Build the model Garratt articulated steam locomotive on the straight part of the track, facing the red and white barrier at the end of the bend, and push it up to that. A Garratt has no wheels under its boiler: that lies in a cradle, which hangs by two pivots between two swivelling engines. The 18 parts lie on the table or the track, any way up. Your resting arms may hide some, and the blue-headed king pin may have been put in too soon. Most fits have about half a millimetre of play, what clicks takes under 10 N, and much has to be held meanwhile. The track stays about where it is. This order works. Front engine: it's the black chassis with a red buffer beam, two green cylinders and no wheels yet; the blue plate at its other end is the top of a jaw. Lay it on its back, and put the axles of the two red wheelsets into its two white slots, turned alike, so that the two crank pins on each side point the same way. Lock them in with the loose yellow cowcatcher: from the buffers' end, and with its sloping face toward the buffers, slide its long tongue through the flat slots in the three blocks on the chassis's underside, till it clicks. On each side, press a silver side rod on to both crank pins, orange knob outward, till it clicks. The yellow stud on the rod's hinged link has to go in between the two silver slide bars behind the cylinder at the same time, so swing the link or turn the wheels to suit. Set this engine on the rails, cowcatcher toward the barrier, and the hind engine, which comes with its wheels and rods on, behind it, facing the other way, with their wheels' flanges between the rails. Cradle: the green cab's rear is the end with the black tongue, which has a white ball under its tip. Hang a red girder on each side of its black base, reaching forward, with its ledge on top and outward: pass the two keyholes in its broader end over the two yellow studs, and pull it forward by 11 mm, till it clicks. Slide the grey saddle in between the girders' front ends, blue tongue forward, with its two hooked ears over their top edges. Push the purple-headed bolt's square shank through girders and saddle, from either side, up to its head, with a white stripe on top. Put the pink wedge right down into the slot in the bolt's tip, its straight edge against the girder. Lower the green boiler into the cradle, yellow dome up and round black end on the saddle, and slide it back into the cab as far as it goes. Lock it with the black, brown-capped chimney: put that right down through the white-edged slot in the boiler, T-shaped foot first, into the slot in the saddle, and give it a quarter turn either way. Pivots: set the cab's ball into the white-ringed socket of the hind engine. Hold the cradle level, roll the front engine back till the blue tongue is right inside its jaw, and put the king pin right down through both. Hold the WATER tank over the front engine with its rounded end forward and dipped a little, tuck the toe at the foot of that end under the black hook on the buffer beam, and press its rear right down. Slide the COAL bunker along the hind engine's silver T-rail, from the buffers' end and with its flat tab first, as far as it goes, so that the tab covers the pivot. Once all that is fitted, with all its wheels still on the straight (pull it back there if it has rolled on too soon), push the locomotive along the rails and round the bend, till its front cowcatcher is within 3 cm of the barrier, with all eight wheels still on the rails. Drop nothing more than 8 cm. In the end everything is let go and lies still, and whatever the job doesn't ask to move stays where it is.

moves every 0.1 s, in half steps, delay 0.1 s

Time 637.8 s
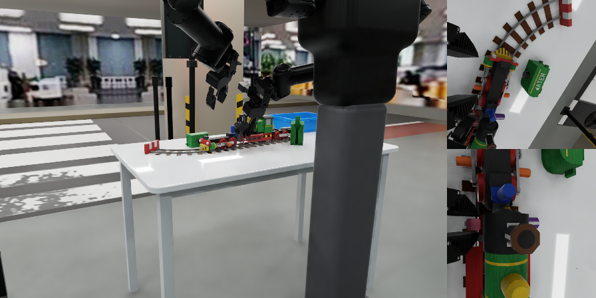C513 R525567618475587542585498553021e622486592 L492529575487575565565457563046e476449457

R512448476499500502517
R508448478499498502521
R507454482499500502513
R503474490502500501508
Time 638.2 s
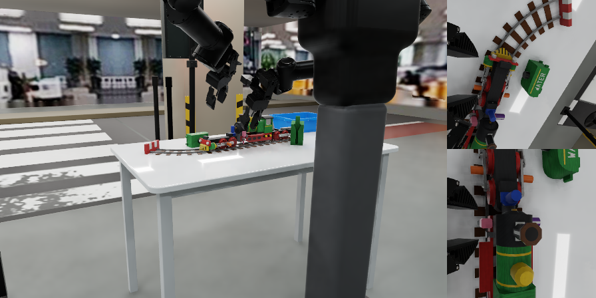C513 R527557613475588541585499553043e626485595 L492529575487575565565457563046e476449457

R500490497e502488510
Re499488507
R500496503
hold
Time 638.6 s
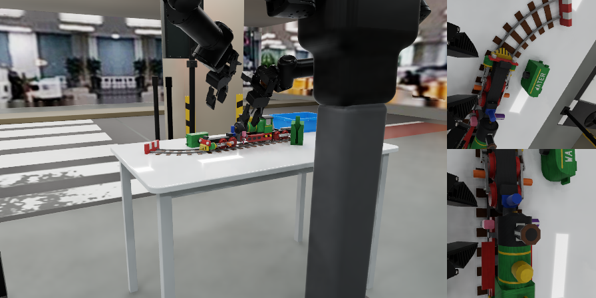C513 R527556612475587542585499553045e626484596 L492529575487575565565457563046e475449459

hold
L487516546490504510500
L473534591479510519500
L466534613480512525500
L460540604481508523500
